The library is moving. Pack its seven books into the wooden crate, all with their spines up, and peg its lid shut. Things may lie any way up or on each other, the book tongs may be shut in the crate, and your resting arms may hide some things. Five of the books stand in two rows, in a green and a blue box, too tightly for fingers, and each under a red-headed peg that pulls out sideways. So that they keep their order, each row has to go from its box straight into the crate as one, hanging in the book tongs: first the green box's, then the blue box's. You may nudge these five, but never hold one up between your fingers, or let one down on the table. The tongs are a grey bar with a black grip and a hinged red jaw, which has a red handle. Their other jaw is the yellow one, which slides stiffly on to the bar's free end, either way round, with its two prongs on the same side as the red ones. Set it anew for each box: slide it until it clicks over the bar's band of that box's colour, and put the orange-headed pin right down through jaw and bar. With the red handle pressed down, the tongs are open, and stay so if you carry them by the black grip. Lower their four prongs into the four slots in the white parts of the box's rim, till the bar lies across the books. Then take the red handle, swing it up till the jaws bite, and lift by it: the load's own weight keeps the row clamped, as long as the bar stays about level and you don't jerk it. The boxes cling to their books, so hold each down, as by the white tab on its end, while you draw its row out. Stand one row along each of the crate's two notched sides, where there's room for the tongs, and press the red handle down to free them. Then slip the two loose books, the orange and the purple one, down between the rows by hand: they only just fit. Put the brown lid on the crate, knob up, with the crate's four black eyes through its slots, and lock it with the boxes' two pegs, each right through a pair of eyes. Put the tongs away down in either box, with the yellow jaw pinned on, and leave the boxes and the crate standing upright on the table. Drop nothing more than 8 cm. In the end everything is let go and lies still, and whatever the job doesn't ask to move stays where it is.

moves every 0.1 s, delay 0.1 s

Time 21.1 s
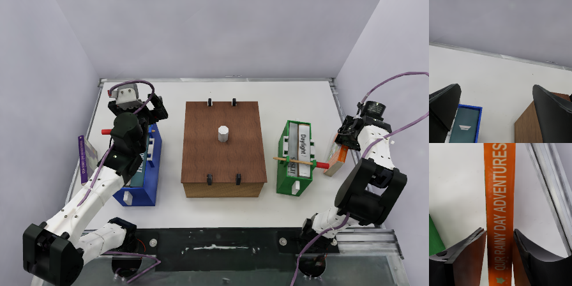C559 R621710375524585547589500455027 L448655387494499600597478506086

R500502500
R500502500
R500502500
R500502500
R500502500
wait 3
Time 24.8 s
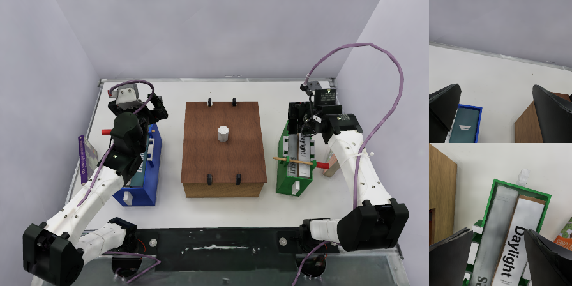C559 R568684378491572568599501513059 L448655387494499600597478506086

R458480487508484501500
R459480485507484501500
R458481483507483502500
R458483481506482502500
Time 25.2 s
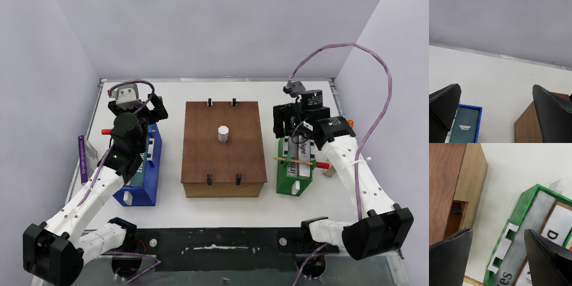C559 R554680374479569569596500529059 L448655387494499600597478506086

R459484480505482503500
R458485479505482503500
R456486479505482503500
R455486479505482503500
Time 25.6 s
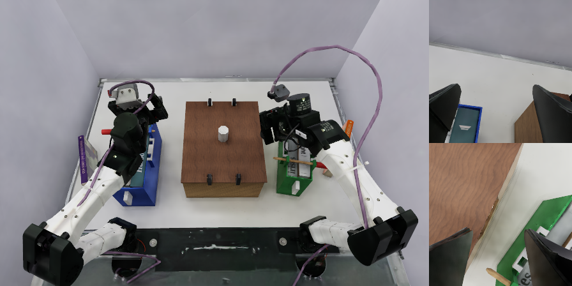C559 R542678369467567566590500545059 L448655387494499600597478506086

R454486482506483504500
R456486486506484504500
R459486491507486505500
R464487495506488505500
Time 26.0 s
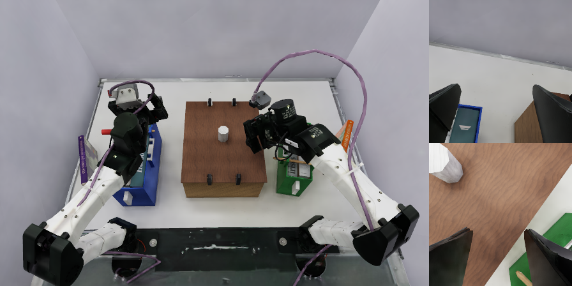C559 R529677362455566561581500559059 L448655387494499600597478506086

R468488500506491505500
R472489502505492504500
R475488503505493504500
R479487504505495504500
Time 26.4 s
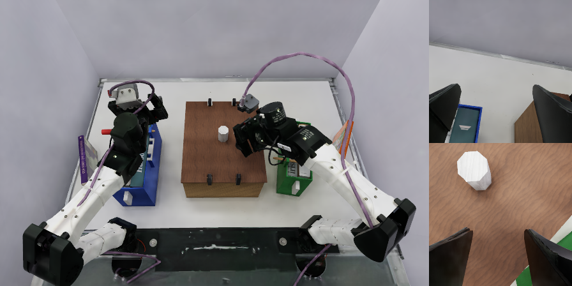C559 R521678361450564558576501565059 L448655387494499600597478506086

R481485504506495504500
R482485503506496504500
R483486503505496504500
R484486504505496504500
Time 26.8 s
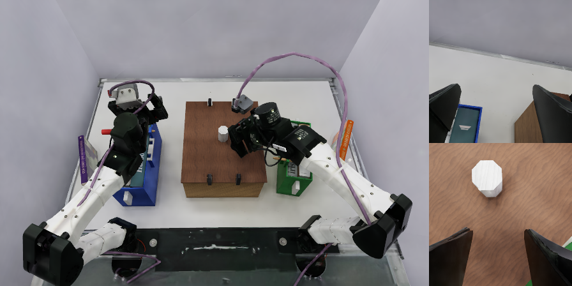C559 R517678360447563557574501568059 L448655387494499600597478506086

R486486505505497504500
R488486505505497504500
R490486504505497504500
R492486504505498503500
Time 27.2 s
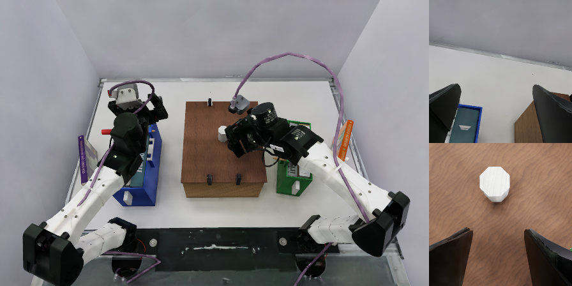C559 R516678360446563557573501569059 L448655387494499600597478506086

R492487504504498503500
R493488503504498503500
R493488504504498503500
R494489503504498503500
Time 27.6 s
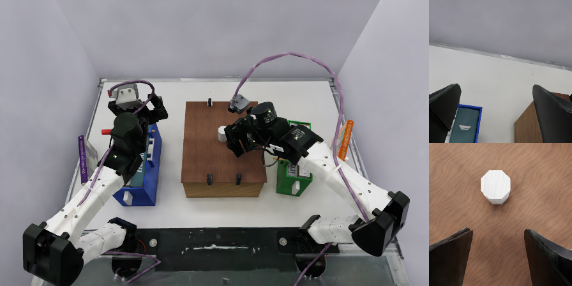C559 R515676361445561557572500569059 L448655387494499600597478506086

R495492502503499502500
R497495500
R499498499
hold
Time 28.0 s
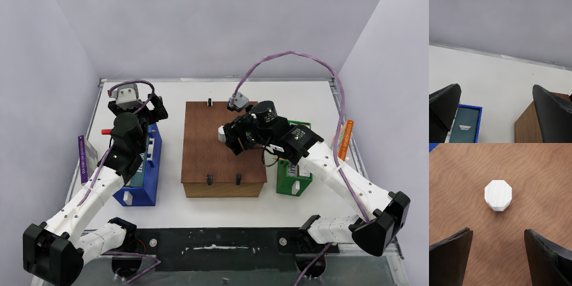C559 R513674362444559558572500570059 L448655387494499600597478506086

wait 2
R494506506
R488511511500500501500
R486512512
R486514512
R487512510
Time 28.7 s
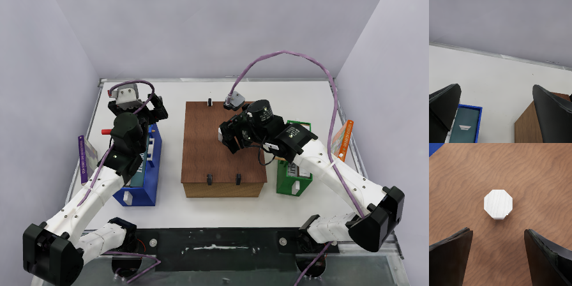C559 R510677365443558558571500570059 L448655387494499600597478506086

R488512509
R491512508
R493511506
R494509506
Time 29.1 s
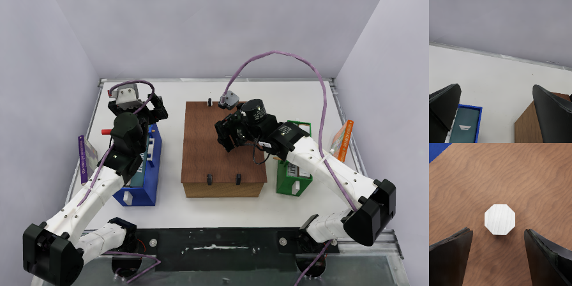C559 R507679367443558558571500570059 L448655387494499600597478506086

R494510506
R494511506
R494511506
R495508504
